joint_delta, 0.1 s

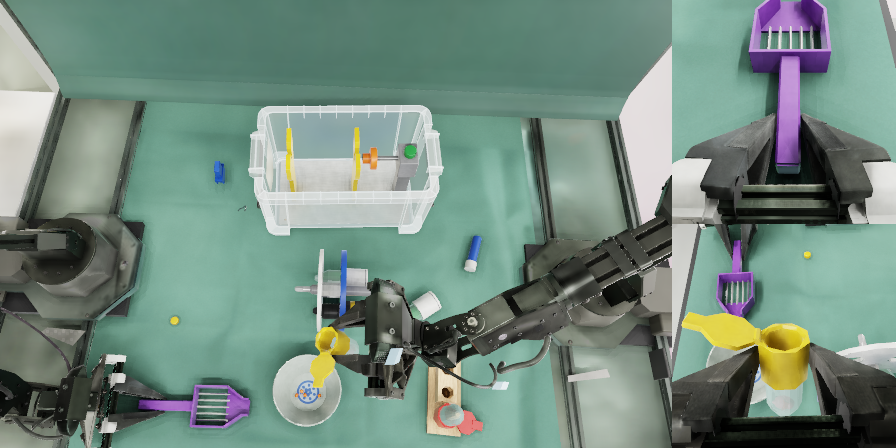R joints 29 -3 27 -61 27 75, -147 -13 199, 0 83 -56, 100 0 0, 36. L joints -90 23 52 81 65 -162, -235 281 18, 5 -90 -44, -100 -5 -1, 16. Camera -281 -12 924, 40 1 -92, 5 -100 1

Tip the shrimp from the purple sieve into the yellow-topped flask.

R500500500500500500464 L497506504502506498519
